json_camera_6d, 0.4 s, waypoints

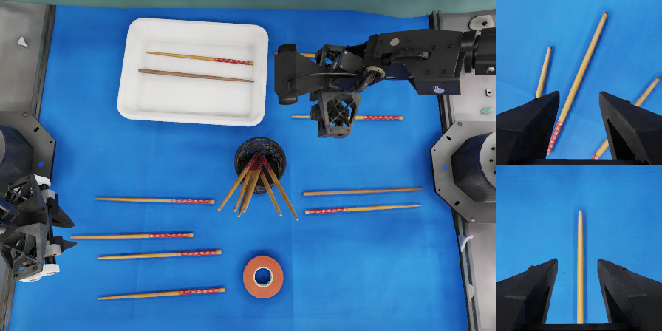R 127 -112 627, -20 14 97, 0 -99 14, 28. L -306 117 560, 16 35 92, -32 -86 39, 28. Camera 665, 2 -21 -98
{"right": {"position": [0.127, -0.112, 0.627], "rotation": [-0.980, -0.027, -0.197, -0.001, -0.990, 0.138], "gripper": 0.028}, "left": {"position": [-0.306, 0.117, 0.560], "rotation": [-0.933, 0.359, 0.020, -0.324, -0.864, 0.386], "gripper": 0.028}}

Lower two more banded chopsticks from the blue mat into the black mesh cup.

{"right": {"position": [0.125, -0.113, 0.660], "rotation": [-1.000, -0.007, -0.006, 0.005, -0.977, 0.213], "gripper": 0.028}, "left": {"position": [-0.319, 0.129, 0.602], "rotation": [-1.000, 0.015, -0.027, -0.020, -0.978, 0.208], "gripper": 0.029}}
